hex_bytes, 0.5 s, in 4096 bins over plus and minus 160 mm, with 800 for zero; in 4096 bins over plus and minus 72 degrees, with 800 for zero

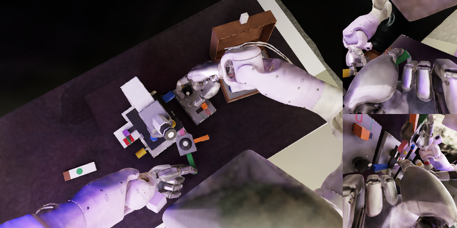R 50 830 218, -36 71 -60, 54 -37 -76, 32, tips -57 -74 198, -51 -111 196, -28 -76 100, -9 -79 93, 10 -87 83. L 71 864 -3, 100 0 5, 0 100 -8, 20, tips -47 82 195, -47 111 195, -23 75 103, -3 77 97, 16 85 87. Camera 952, 0 98 20, 100 0 0

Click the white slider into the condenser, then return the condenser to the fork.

800800800800800800A338008008008008008008008008008008008008008008007B084A7817BC60F7AFF2E800800800800800800800800800800800800800800800
